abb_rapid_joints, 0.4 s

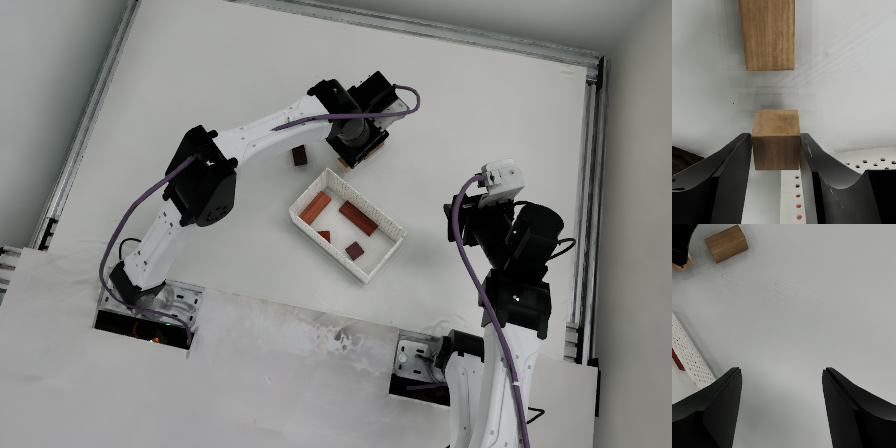R joints -5 43 37 -24 -26 -14, 266 -253 205, 79 39 -48, 44 -90 -1, 52. L joints -42 137 122 -57 -2 -5, 377 -33 59, 24 -18 -96, -60 -80 0, 29. Camera -31 -84 998, 26 5 -96, 21 -98 0
T_ROB_R: MoveAbsJ [-5.3,43.2,37.1,-24.1,-26.4,-13.7], vmax, fine, tool0;
T_ROB_R: g_MoveTo 51.9;
T_ROB_L: MoveAbsJ [-42.2,137.4,121.8,-56.7,-2.0,-4.7], vmax, fine, tool0;
T_ROB_L: g_MoveTo 28.8;

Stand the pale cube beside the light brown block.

T_ROB_L: MoveAbsJ [-41.7,138.3,120.3,-54.7,-1.4,-6.1], vmax, fine, tool0;
T_ROB_L: g_MoveTo 12.9;
